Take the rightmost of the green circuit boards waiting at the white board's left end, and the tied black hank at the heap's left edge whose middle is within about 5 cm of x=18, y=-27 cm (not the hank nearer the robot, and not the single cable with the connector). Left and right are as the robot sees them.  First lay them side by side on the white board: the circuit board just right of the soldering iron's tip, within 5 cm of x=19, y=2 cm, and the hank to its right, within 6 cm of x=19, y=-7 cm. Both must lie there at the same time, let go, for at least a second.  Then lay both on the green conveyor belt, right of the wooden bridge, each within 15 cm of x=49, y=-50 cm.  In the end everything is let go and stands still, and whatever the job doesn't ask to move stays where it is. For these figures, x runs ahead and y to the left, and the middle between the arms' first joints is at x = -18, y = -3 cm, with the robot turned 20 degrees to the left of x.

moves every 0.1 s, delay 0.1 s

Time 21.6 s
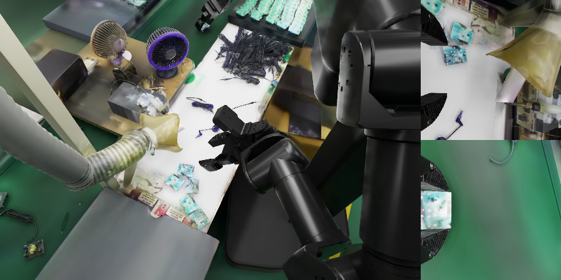C557 R486711549465587535571500570051e562604484 L494686358436573524535500594068e555614264

R499502499
hold
hold
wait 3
R500500500500501500520
R500499500500501500520
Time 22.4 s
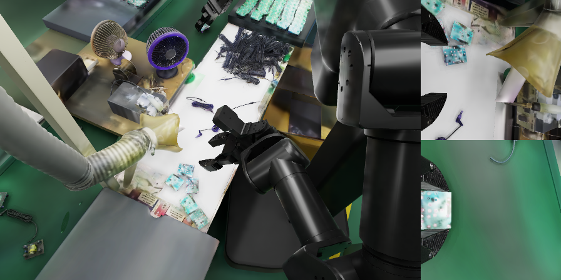C557 R486712548465587535571500570053e561605484 L494686358436573524535500594068e555614264

R500498500500500500516
R499498500500500500506
R502487498
R502476495
R505467488
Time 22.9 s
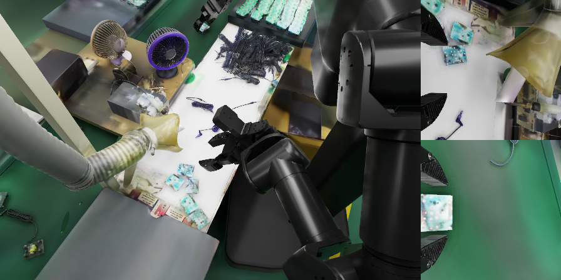C557 R486707547465587535572501569069e566603485 L494686358436573524535500594068e555614264

R507464480501498500500
R509476471501496500500
R510488468500495500500
R511497465499496499500
R510499467500496499500
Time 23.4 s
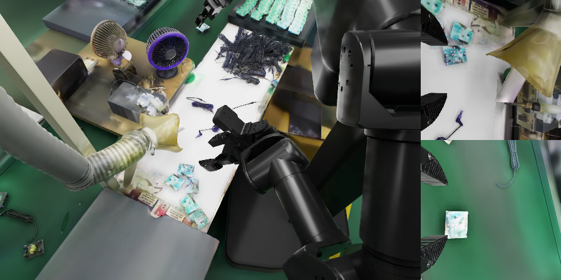C557 R490696533464587534568500573069e581599487 L494686358436573524535500594068e555614264

R508499466500496500500
R509500466500496500500
R509499467500496500500
R509499467500497500500
R508499467500497500500e517505490
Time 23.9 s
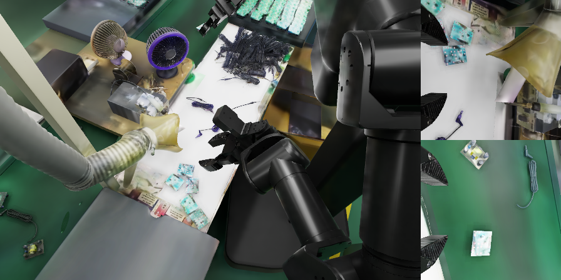C557 R493696517461587532563500577069e591599485 L494686358436573524535500594068e555614264

R508500466500496500500
R508499467499496500500
R509499467500497500500
R509498468500497500500
R509500465499496499500
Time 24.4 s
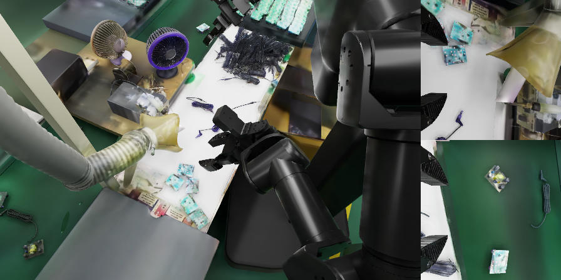C557 R497695502459586529559500581069e597600481 L494686358436573524535500594068e555614264

R509500466500496499500
R508500465500496500500
R509500465500496500500
R509500465499496499500
R509500465499496499500
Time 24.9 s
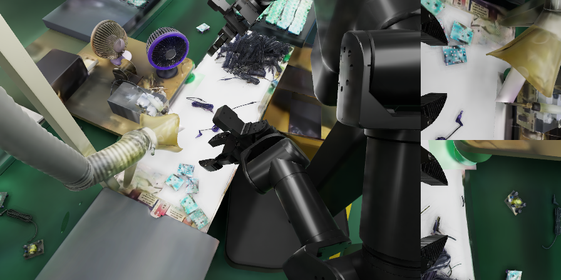C557 R501695484457587526552500585069e603601477 L494686358436573524535500594068e555614264

R508499466500496500500
R508500464500496500500
R507501464499496500500
R504501464499496499500
R503501465500496499500e502510488
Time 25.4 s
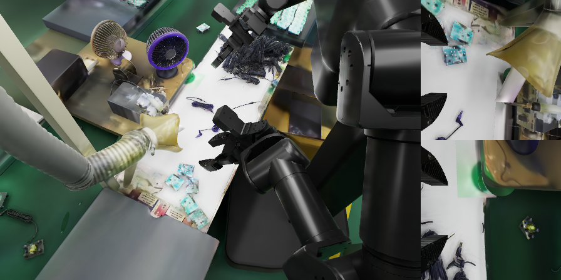C557 R504695467456587523546500589069e606603473 L494686358436573524535500594068e555614264

R499500464500495500500e501511487
R498500464499495500500
R495500465499495500500
R494501465499495500500
R492502465500495500500
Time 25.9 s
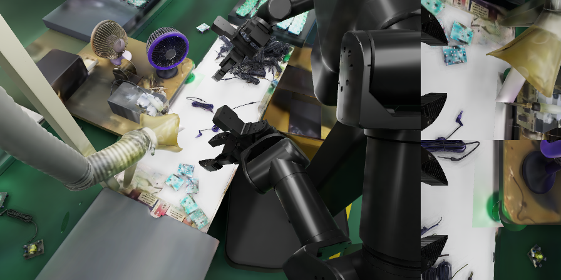C557 R503696450454587519538500592069e604608468 L494686358436573524535500594068e555614264

R491502465500495500500
R489502466499494500500
R489502469500495500500
R493502482
R494502483499497500500
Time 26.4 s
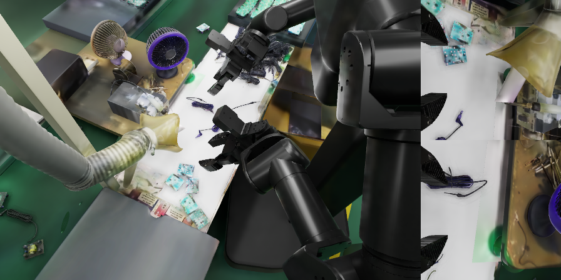C557 R499696434452587515531501595069e599615464 L494686358436573524535500594068e555614264

R494502485500497500500
R493501483500497500500
R496502486
R496502490500498500495
R497502492500498499495
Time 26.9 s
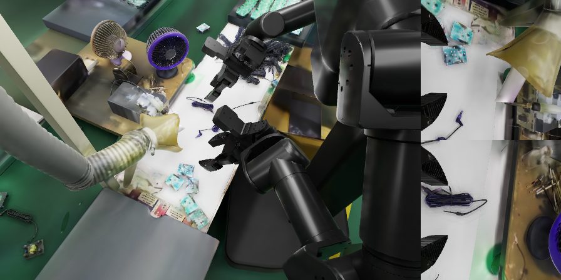C557 R496697428451587513526501596069e596618461 L494686358436573524535500594068e555614264

R498501493
R498500493500499500500
R498501493
R498501494500498500500
R499501496
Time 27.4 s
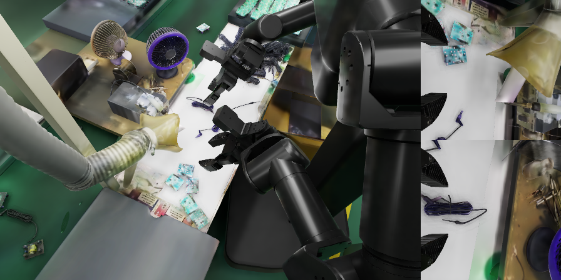C557 R494698424451587511524501597065e594620459 L494686358436573524535500594068e555614264

Re501502495
Re501502495
hold
hold
hold
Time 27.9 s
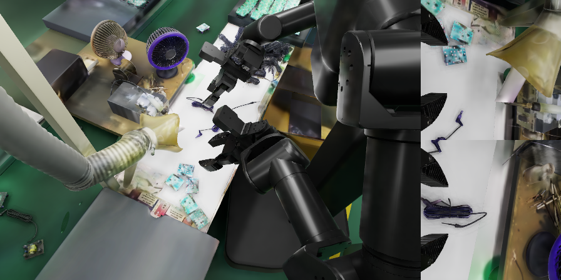C557 R494698424451587511523501597065e594620458 L494686358436573524535500594068e555614264

R498508502501500500488
R494517504501498500488
R493521503500498499487
R492521503500499499493
R492518502
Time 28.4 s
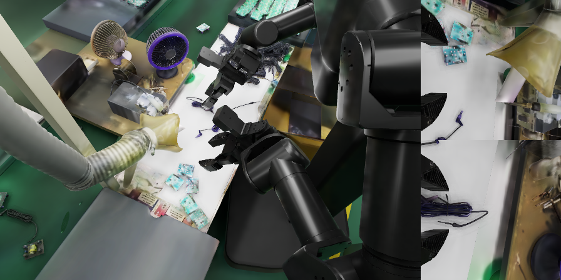C557 R492705425452587510521500598051e591621458 L494686358436573524535500594068e555614264

R494516500
R496509500500500500460
R499503499500500500460
R499500499500500501470
R500500498500500500485
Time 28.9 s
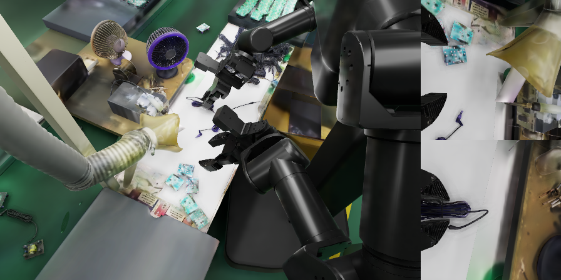C557 R490709426451587511521500598026e589622457 L494686358436573524535500594068e555614264

R501501498500500500485
R501501499500500500485
R503489501
R507478503
R505474505
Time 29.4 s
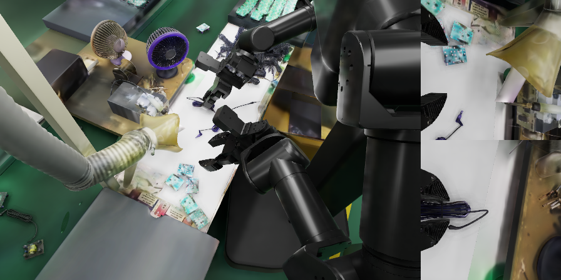C557 R492705425452587510521500598026e590622458 L494686358436573524535500594068e555614264

R505476505
R503486503
R500495503
hold
hold
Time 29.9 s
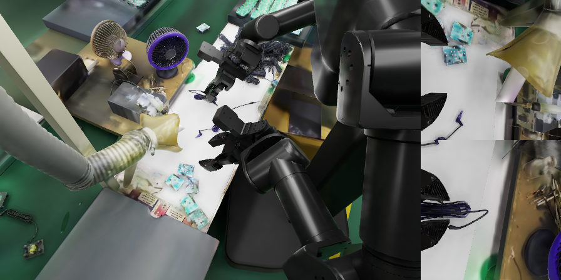C557 R493700427451587510521500598026e594619461 L494686358436573524535500594068e555614264

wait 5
R505498510500502500490
R510496519500504500490
R514495527500506500490
R515495529500506500490
R515496531500507500490
R514496531500507500490
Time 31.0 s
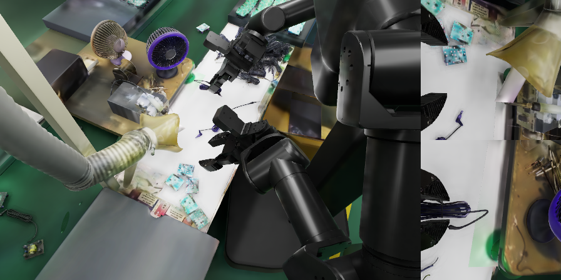C557 R499697440452587515531500595026e600614465 L494686358436573524535500594068e555614264

R511496532500506500490
R509496533500506500490
R506497534501506500490
R505498534501506500490e508493502
R501499535500506500490e505495502
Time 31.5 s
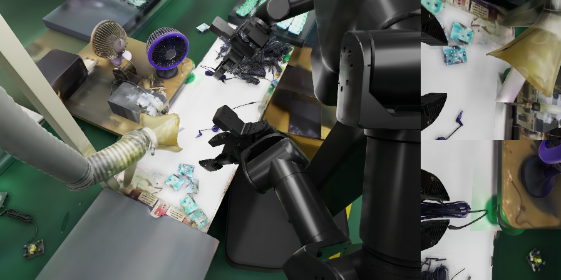C557 R502695454454587520540500592026e605608468 L494686358436573524535500594068e555614264

R500500536500506500490
R496500536501506500490
R495501535501505499490
R490501534500504500490
R487500535500504501490
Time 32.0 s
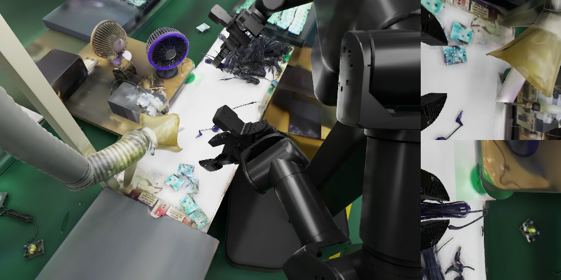C557 R500696472457587524549501587026e604607471 L494686358436573524535500594068e555614264

R487501534501504500490
R486501533501504500490
R485501532500504500490
R485501533500504500490
R485501533500504501490
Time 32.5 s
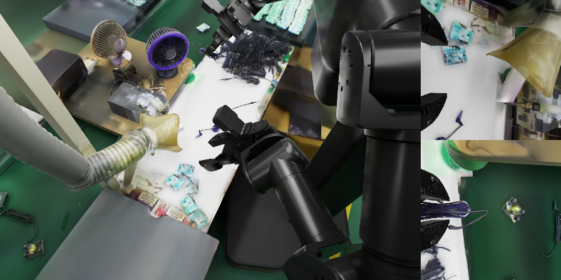C557 R494696488459587527554500584026e597607475 L494686358436573524535500594068e555614264

R485501533501504501490
R486501533501504500490
R485501532500504500490
R485502531500504500490
R486502531500504500490
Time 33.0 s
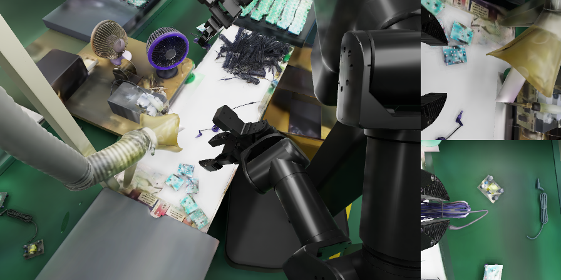C557 R487697505460587530560500580026e588608478 L494686358436573524535500594068e555614264

R486503530500503500490
R486503531500503500490
R487508530500503500490
R488512528500503500490
R493509516
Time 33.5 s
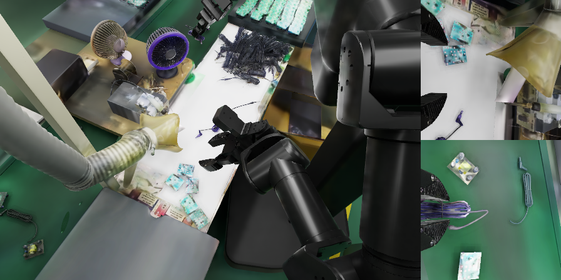C557 R480700519462587532564500577026e578608481 L494686358436573524535500594068e555614264

R494510511
R495514509
R497516509
R497513506
R498510504
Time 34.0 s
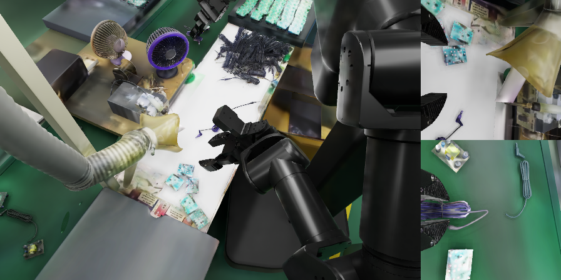C557 R478705524462587532564500576026e572609480 L494686358436573524535500594068e555614264

R498509502
R498509501
R499508501
R499508502
R499508502
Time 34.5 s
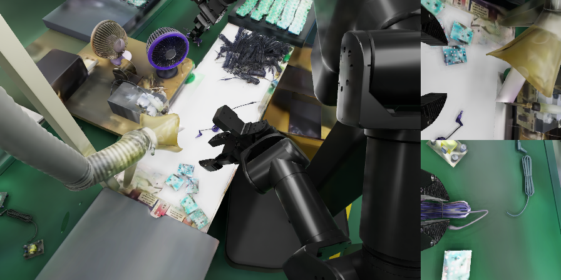C557 R478710526462587532565500576026e569610480 L494686358436573524535500594068e555614264

R499506500
R499503499
hold
hold
hold
R500500499500501500524
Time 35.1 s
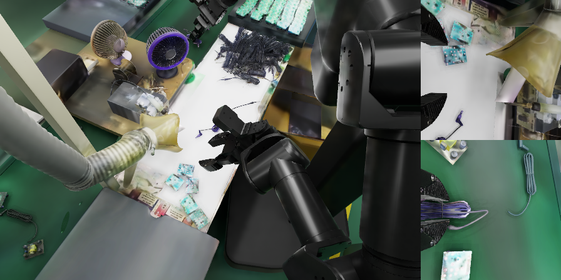C557 R477711526462587532565500576026e567610479 L494686358436573524535500594068e555614264

R500500500500501500524
R499499500500500500520
R499498501500500500508
R502487498500500500506
R506476496
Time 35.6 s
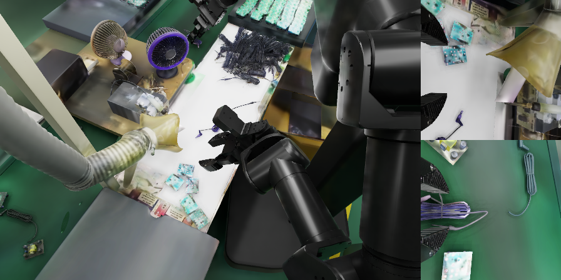C557 R477709525462587532565501576049e569610480 L494686358436573524535500594068e555614264

R509464495501500500508
R511458492501500500506
R509464493500499500507
R508473496
R506486499
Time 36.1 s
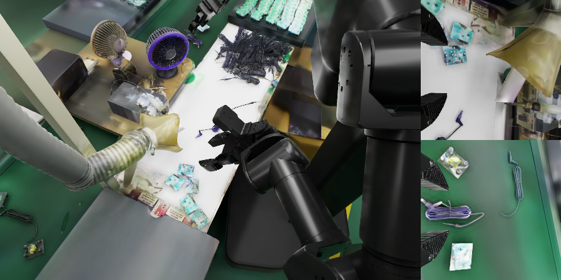C557 R481692522462587532565501576058e579605483 L494686358436573524535500594068e555614264

R502495500
hold
hold
hold
hold
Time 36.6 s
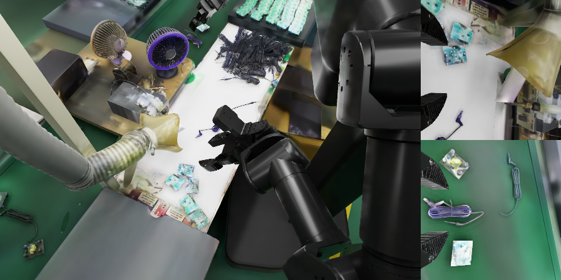C557 R482691522462587532565501576059e580604484 L494686358436573524535500594068e555614264

hold
hold
hold
hold
hold
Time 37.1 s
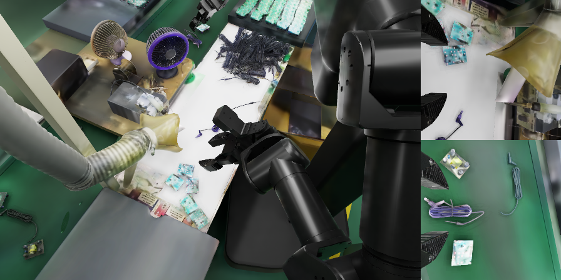C557 R482691522462587532565500576059e580604484 L494686358436573524535500594068e555614264

hold
hold
hold
hold
hold
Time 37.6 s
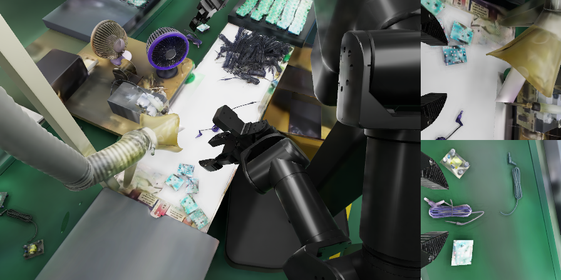C557 R482691522462587532565500576059e580604484 L494686358436573524535500594068e555614264

done
